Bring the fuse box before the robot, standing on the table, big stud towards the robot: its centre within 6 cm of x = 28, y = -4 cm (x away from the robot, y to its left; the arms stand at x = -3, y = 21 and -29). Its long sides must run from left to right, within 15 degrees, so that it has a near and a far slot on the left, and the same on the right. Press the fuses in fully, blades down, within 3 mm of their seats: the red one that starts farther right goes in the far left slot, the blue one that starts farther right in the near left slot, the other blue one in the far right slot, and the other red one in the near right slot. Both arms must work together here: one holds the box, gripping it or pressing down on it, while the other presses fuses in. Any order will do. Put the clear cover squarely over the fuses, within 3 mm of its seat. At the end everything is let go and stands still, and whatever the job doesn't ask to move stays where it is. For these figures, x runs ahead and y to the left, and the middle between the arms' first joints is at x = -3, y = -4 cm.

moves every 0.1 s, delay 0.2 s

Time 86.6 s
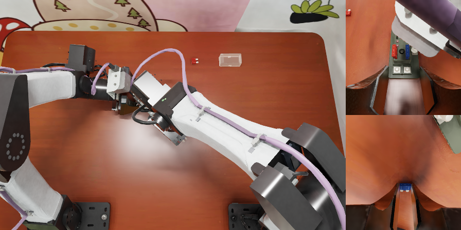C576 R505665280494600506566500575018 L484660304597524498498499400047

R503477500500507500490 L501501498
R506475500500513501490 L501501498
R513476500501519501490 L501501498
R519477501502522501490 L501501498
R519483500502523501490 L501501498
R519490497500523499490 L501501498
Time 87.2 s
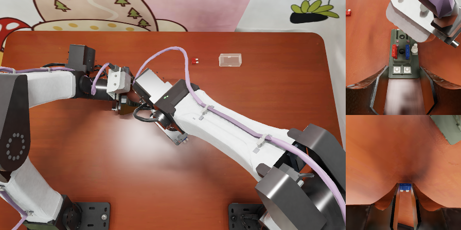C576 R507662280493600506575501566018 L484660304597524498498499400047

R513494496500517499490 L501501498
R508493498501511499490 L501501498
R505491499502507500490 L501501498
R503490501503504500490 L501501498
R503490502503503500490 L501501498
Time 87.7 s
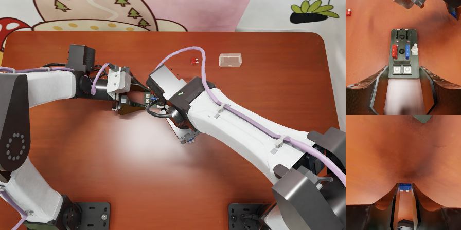C576 R511663279495600505585501552018 L484660304597524498498499400047

R502489503503503500490 L501501498
R502491503503503500490 L501501498
R502495502503502500490 L501501498
R501501504503502501490 L501501498
R500506505503501501490 L501501498
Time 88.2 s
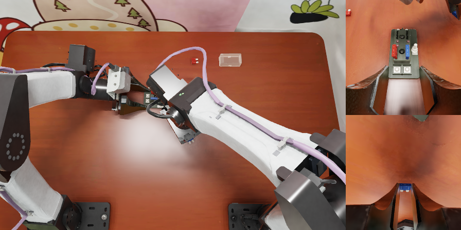C576 R511662279494600506586502551018 L484660304597524498498499400047

R500507505 L501501498
R500506505502501500490 L501501498
R501505503 L501501498
R502505502 L501501498
R502505502 L501501498
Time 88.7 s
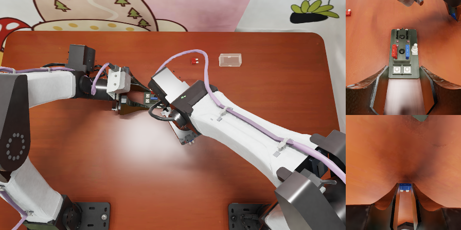C576 R511664279494600507586502550018 L484660304597524498498499400047

R502504502 L501501498
R501502503501500499518 L501501498
R501502503501500499518 L502501498
R501502503501500498514 L501501498
R501502503 L501501498
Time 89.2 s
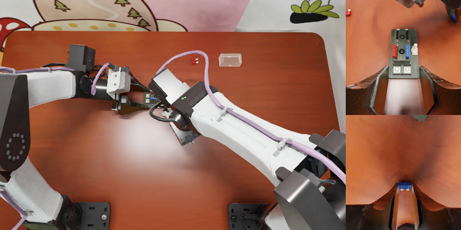C576 R511665278494600507587502550034 L484660304597524498498499400047

R501502503 L501501498
R501502502 L501501498
R501491502 L501501498
R500480501 L501501498
R500479501 L501501498
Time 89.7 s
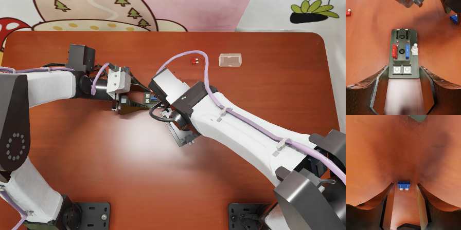C576 R512665279495600508587501550035 L484660304597524498498499400047

R500481500 L501501498
R502482497495500497500 L501501498
R503479495490500495500 L501501498
R501480495487500493500 L501501498
R504488490483500491500 L502501498
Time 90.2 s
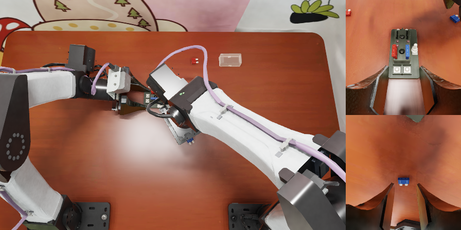C576 R510659281496600507587500550035 L484660304597524498498499400047

R508498484484500492500 L501501498
R509503483487500495500 L501501498
R507504485491500497500 L501501498
R504506488493499499500 L501501498
R503508488493499499500 L501501498
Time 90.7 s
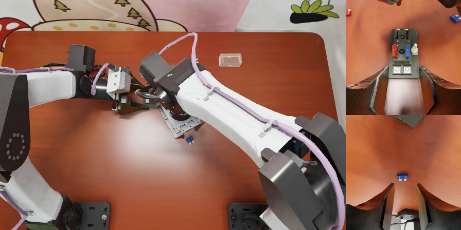C576 R511659281503600499587498549035 L484660304597524498498499400047

R503510488494499499500 L501501498
R502511489494499500500 L501501498
R501511491495499500500 L501501498
R500508492495499501500 L501501498
R500506492496499501500 L501501498
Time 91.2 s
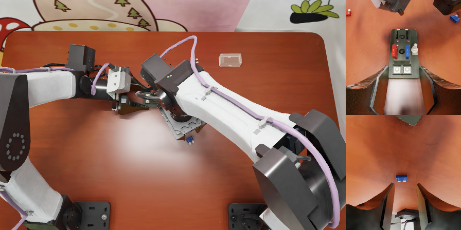C576 R512661280505600497587497549035 L484660304597524498498499400047

R500504492496499501500 L501501498
R500503492495499501500 L501501498
R500502492495499501500 L501501498
R500502492496499501500 L501501498
R501502492496500501500 L501501498
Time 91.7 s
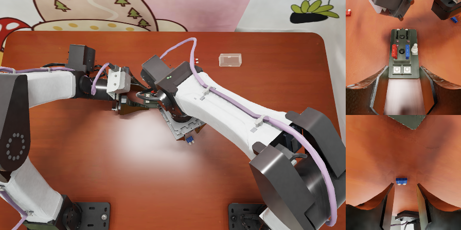C576 R512662280505600496587498549035 L484660304597524498498499400047

R501501494497500500500 L501501498
R501500496 L501501498
R501500498 L501501498
R501499498 L501501498
R502500499 L501501498
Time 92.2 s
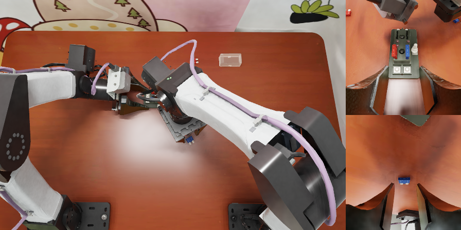C576 R511663279503600494587500549035 L484660304597524498498499400047

R502500499 L501501498
R502500499 L501501498
R501499499 L501501498
R502499499 L501501498
L501501498
L501501498
L501501498
L501501498
L501501498
R497502502501498501500 L501501498
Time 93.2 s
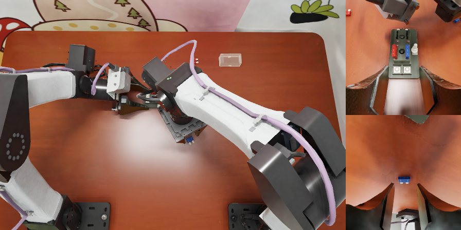C576 R512663278504600493587500549035 L484660304597524498498499400047

R494504504501497501500 L501501498
R492505505501497501500 L502501498
R492506505502498502500 L501501498
R491504506503498502500 L501501498
R491503507503499503500 L501501498
R491504507503499503500 L501501498
R492505506503499503500 L501501498
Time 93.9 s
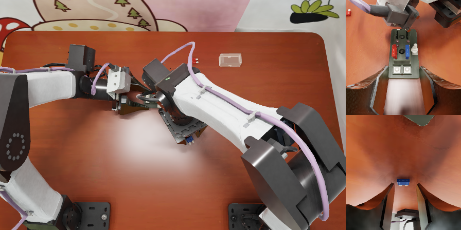C576 R513665278506599491586500550035 L484660304597524498498499400047

R492505506503499503500 L501501498
R493505505503499502500 L501501498
R494505504502499502500 L501501498
R494505504502499502500 L501501498
R493504504503499502500 L501501498
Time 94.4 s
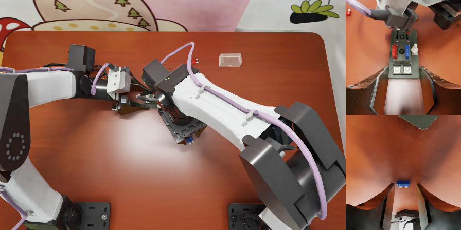C576 R512665278506599490586500551035 L484660304597524498498499400047

R493503504503499502500 L501501498
R493503505503500502500 L501501498
R493503505503500502500 L501501498
R494503504503500502500 L501501498
R495502502 L501501498
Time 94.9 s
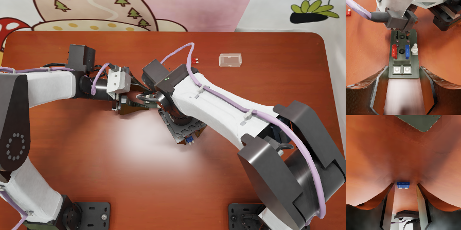C576 R512666278506599491586500551035 L484660304597524498498499400047

R495502502 L501501498
R496502502 L501501498
R496502502501499502492 L501501498
R496501501501499501492 L501501498
R497501501501500501484 L501501498
R498501501501500501484 L501501498
R498501501501500501486 L501501498
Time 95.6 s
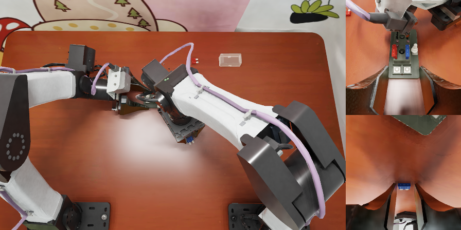C576 R512666278505600492586500551023 L484660304597524498498499400047

R499501501501500501489 L501501498
R498501501501500501493 L501501498
R498501501501500501493 L501501498
R498490501501500501493 L501501498
R498479501 L501501498
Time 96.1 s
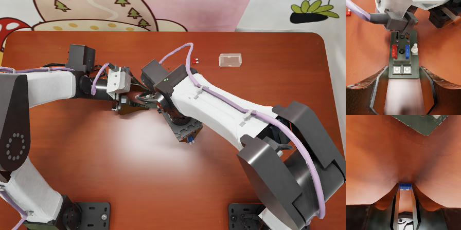C576 R512666278505600492586500551018 L484660304597524498498499400047

R497473502507503505490 L501501498
R496467504514505508490 L501501498
R496463507519508511490 L501501498
R495464510522510512490 L501501498
R495469516524511511490 L501501498
R494473520524511510490 L501501498
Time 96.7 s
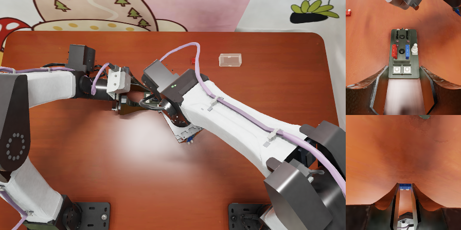C576 R510658279495600505588502548018 L484660304597524498498499400047

R493473523525512509490 L501501498
R492472526526512509490 L501501498
R492472528528513509490 L501501498
R492471529528513510490 L501501498
R492470531529513510490 L501501498
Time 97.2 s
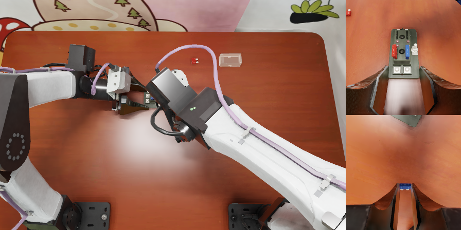C576 R507653283487595530592500540018 L484660304597524498498499400047

R491468532530513510490 L501501498
R491467533531513510490 L501501498
R491466533531514510490 L501501498
R492468534531514510490 L501501498
R491470535532515510490 L501501498
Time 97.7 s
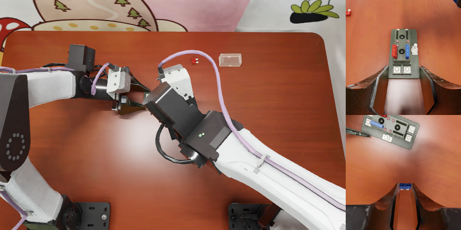C576 R504649289484581556595498531018 L484660304597524498498499400047

R492470535533515509490 L501501498
R491467535533515510490 L501501498
R491465535533514510490 L501501498
R492466535532514509490 L501501498
R494471532530514507490 L501501498
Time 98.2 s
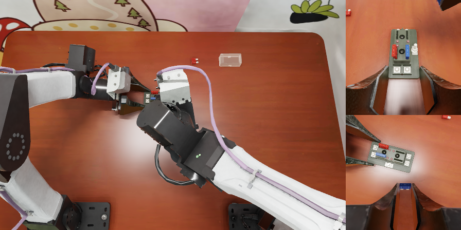C576 R500645297486559580598496520018 L484660304597524498498499400047

R495474530529513506490 L501501498
R497475527527513505490 L501501498
R497475525526512505490 L502501498
R499481520523511506490 L501501498
R501488516520509505490 L501501498
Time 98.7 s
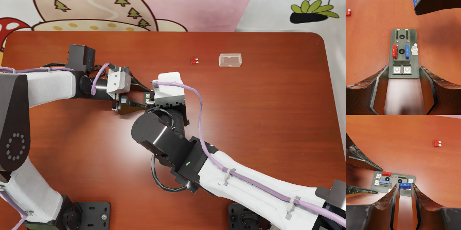C576 R497644304492534594599495510018 L484660304597524498498499400047

R503490512518509505490 L501501498
R502487511517508505490 L501501498
R501482510516508506490 L501501498
R501480509515508506490 L501501498
R502485507512507505490 L501501498
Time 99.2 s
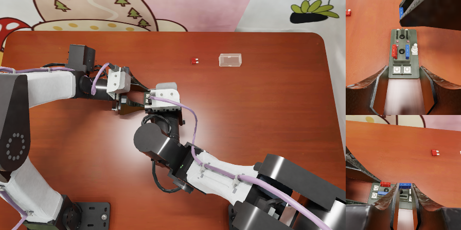C576 R497648307497519598600494504018 L484660304597524498498499400047

R504491505509506504490 L501501498
R505494504506505504490 L501501498
R505495504505504504490 L501501498
R504496504504504503490 L501501498
R504497503504504502490 L501501498
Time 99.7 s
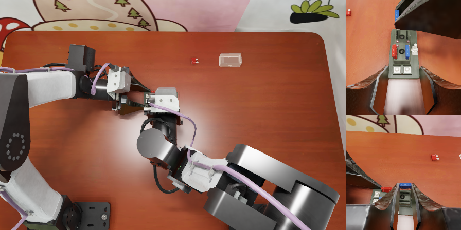C576 R496648308499512599600496502018 L484660304597524498498499400047

R504498503503504502490 L501501498
R504499503503504502490 L501501498
R504497503503504502490 L501501498
R504495503503504502490 L501501498
R504493503503504502490 L501501498
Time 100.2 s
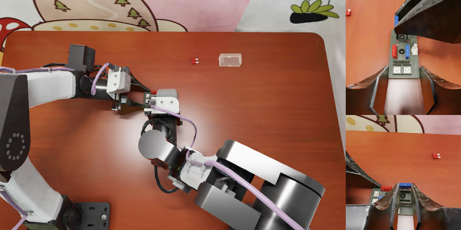C576 R496651308499511599600496501018 L484660304597524498498499400047

R504492503503504502490 L501501498
R504492503502504502490 L501501498
R504494502502503501490 L501501498
R502495502 L501501498
R501495502 L501501498
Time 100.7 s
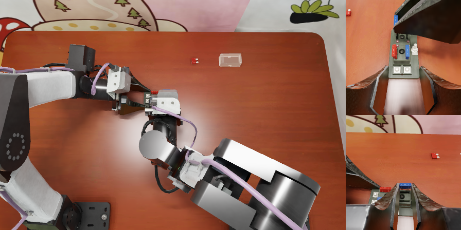C576 R497650308501509600600497499018 L484660304597524498498499400047

R500497501 L501501498
R500498501 L501501498
R499498501 L501501498
R499498501 L501501498
R499498501 L501501498
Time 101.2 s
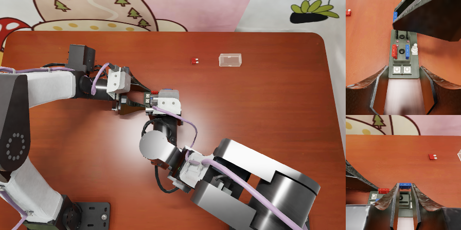C576 R497649309502508600600498498018 L484660304597524498498499400047

R499498501 L501501498
R499498501 L501501498
R499498501 L501501498
L501501498
L501501498
R499498501 L501501498
L501501498
L501501498
L501501498
L501501498
R498502500 L501501498
R498505499 L501501498
R498506499 L501501498
R499509499 L501501498
R499512499 L501501498
R499512499 L501501498
R500511499 L501501498
R499508499 L501501498
R500508499 L501501498
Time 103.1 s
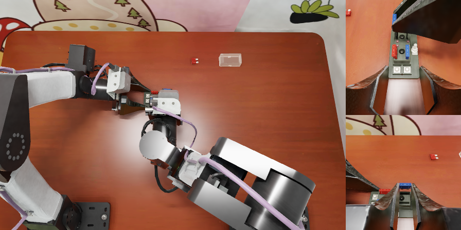C576 R497650309502508600600498498018 L484660304597524498498499400047

R500508499 L501501498
R500509499 L501501498
R500508499 L501501498
R500505499 L501501498
L501501498
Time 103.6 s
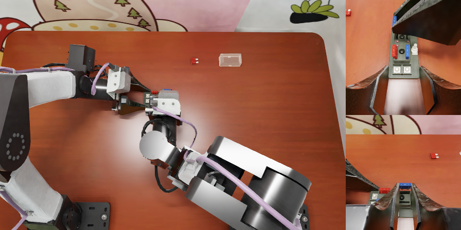C576 R497651309502508600600498498018 L484660304597524498498499400047

L501501498
L501501498
L501501498
L501501498
R499503498 L501501498
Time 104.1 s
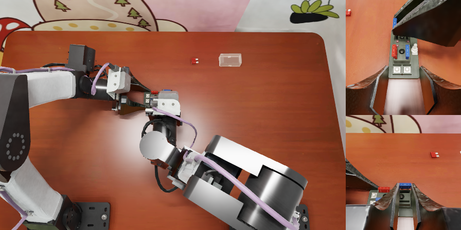C576 R497652309502508600600498498018 L484660304597524498498499400047

R499505498 L501501498
R499506498 L501501498
R499506499 L501501498
R499504499 L501501498
R499503499 L501501498
R499504499 L501501498
R500506499 L501501498
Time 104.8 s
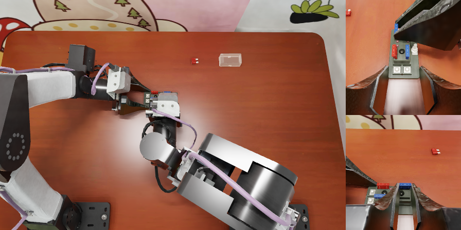C576 R497654308502508600600498498018 L484660304597524498498499400047

R500506499 L501501498
R500505498 L501501498
R501505498 L501501498
R501505498 L501500498
R501506498 L501500498
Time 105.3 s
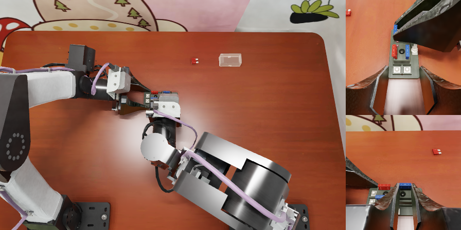C576 R497654309502507600600500498018 L484660304597524498498499400047

R501505498 L502500498
R501505498 L502500498
R501505498 L501500498
R501505499 L501500498
R501505499 L502500498
R501505499 L502500498
R501505499 L501500498
R501505499 L502500498
R501504499 L502500498
R501501499 L502500498
R500498498 L501500498
R500498499499499499514 L501500498
R500498499499499499507 L502500498
R500499499 L502500498
R499498499 L501500498
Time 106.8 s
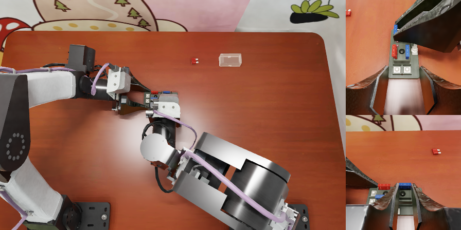C576 R497654308504507600600500496027 L484660304597524498498499400047

R499498499 L502500498
L502500498
L501500498
L501500498
L502500498
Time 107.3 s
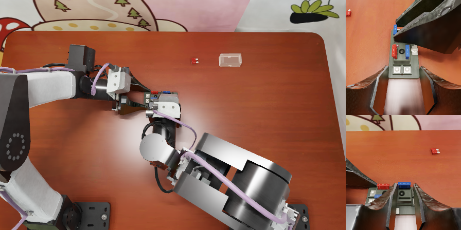C576 R497654308503508600600499497025 L484660304597524498498499400047

R500499500500500500492 L501500498
R500499500500500501492 L501500498
R501499500500500501487 L502500498
R502499500500501501488 L502500498
R502499500501501501489 L501500498
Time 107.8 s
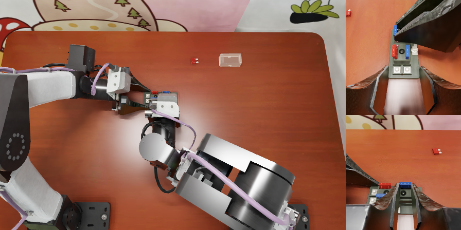C576 R496654308502508600600498498018 L484660304597524498498499400047

R502499500501501501493 L501500498
R502499500501501501493 L502500498
R502499500500501500493 L502500498
L501500498
L501500498
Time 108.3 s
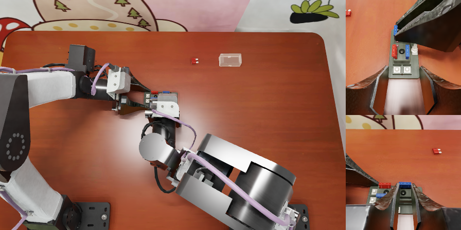C576 R497654308502508600600498498018 L484660304597524498498499400047

L502500498
L502500498
L501500498
L501500498
L502500498
R500499500 L502500498
R500498499 L502500498
R500498499501500501514 L502500498
R500498499501500501506 L502500498
L502500498
R498499500 L501500498
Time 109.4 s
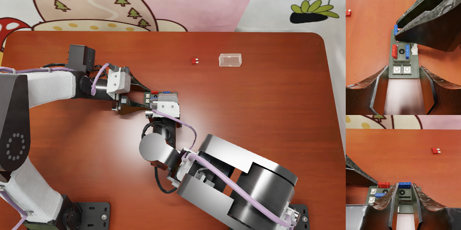C576 R497654308503509600600498498027 L484660304597524498498499400047

R498499500 L501500498
R498499500 L502500498
R498499500 L502500498
L501500498
R498499500 L501500498
R498499500501500501492 L501500498
R498499500500500501492 L502500498
R498499501500500500487 L502500498
R499499501500500500488 L501500498
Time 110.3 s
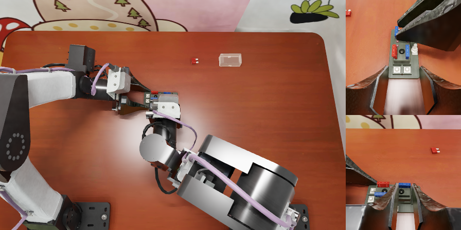C576 R497654308502509600600498498018 L484660304597524498498499400047

R499499501500500500489 L501500498
R499499501500500501493 L502500498
R499499501500500500493 L502500498
R499499501500500500493 L501500498
L501500498
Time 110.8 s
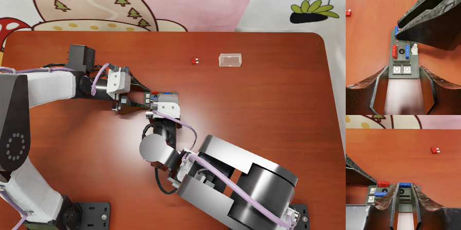C576 R497654308502509600600498498018 L484660304597524498498499400047

L501500498
L501500498
L501500498
L501500498
L502500498
L502500498
R499499500 L501500498
R500500500 L501500498
R500500500501500501514 L502500498
R500500500501500501509 L501500498
R500500500501500501506 L501500498
L502500498
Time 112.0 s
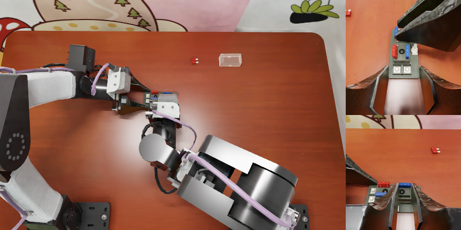C576 R497654308502509600600498498029 L484660304597524498498499400047

L501500498
L501500498
L501500498
R500493500 L502500498
R500486499 L501500498
R501479499 L501500498
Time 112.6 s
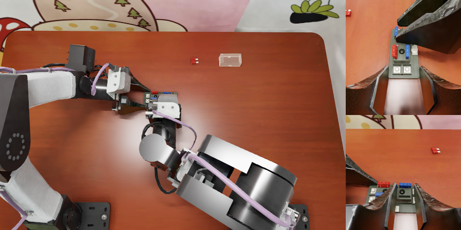C576 R497654308502508600600498498027 L484660304597524498498499400047

R501471499 L501500498
R501473501494494500500 L502500498
R502483502488488499500 L502500498
R506494506483483497500 L501500498
R511505508479482496500 L501500498
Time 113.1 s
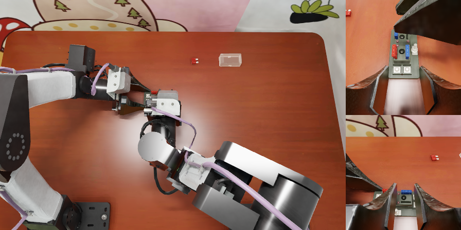C576 R495645308497510599600500503027 L484660304597524498498499400047

R511514508477480494508 L501500498
R507515505476478494508 L502500498
R504512504476477494505 L502500498
R501505505478477495500 L501500498
R499499506479476495500 L501500498
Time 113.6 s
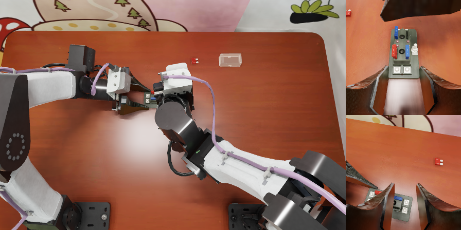C576 R500648314479534591597497524035 L484660304597524498498499400047

R500498505480476494500 L502500498
R502498504481476493500 L501500498
R503498502481476492500 L501500498
R504501502481476490500 L501500498
R506505501480476489500 L502500498
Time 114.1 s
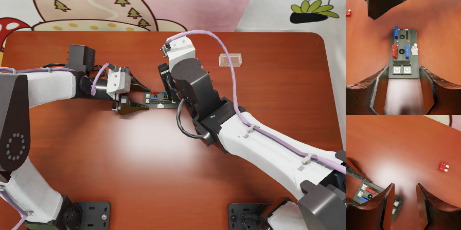C576 R501647320462555574588499547035 L484660304597524498498499400047

R508512499480476487500 L501500498
R511514496479476486500 L501500498
R512512496480477485500 L502500498
R513510496481477485500 L501500498
R514510495482477484500 L501500498
